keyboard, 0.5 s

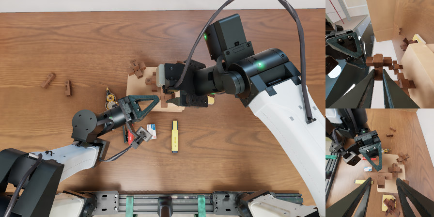R 16 460 164, -68 73 7, -3 -12 99, 53. L -27 511 155, 91 -4 42, 0 99 11, 17. Camera 705, -1 97 25, 100 1 0

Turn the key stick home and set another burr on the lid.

R> a8 f9 s1 e1 x1 L> x17
